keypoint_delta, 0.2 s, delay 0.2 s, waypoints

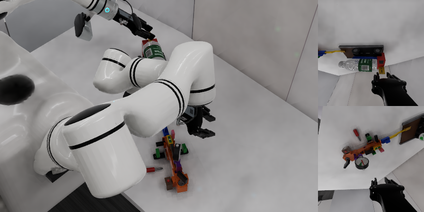R 128 869 696, 69 72 12, 8 -24 97, 38. L -31 882 1080, 76 64 12, -19 5 98, 30. Camera 1012, 0 75 66, 100 0 0

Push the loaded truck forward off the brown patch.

R500499499500500506498502497 L477482496501498497499500506
